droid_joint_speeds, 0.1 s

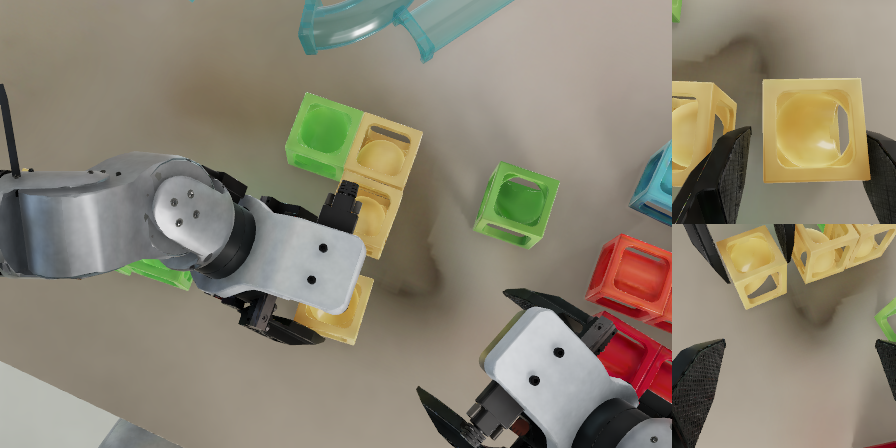R joints -6 -59 6 -44 35 47 41, 200 -82 74, 26 72 -65, 94 -34 0, 82. L joints -44 55 -48 -35 -34 56 -35, 199 19 30, 3 -61 -79, -100 -7 1, 55. Camera 126 -17 678, 19 8 -98, 39 -92 0

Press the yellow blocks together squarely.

[-0.01, -0.01, 0.01, 0.00, 0.01, -0.01, -0.01, 0.00, -0.06, 0.02, 0.09, -0.04, -0.10, 0.09, -0.04, 0.27]
